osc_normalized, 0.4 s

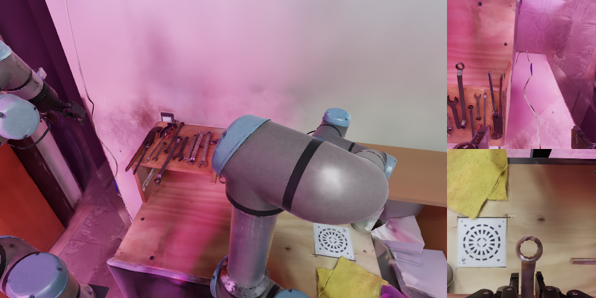R 475 -420 293, 0 -1 -100, 4 100 -1, 20. L 373 382 576, 48 2 -88, -4 100 1, 88. Camera -237 -186 1029, 76 12 -63, 15 -99 0

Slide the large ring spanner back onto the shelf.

[0.044, -0.016, 0.077, 0.011, 0.057, 0.000, 0.99, 0.000, 0.000, 0.000, 0.000, 0.000, 0.000, -1.00]
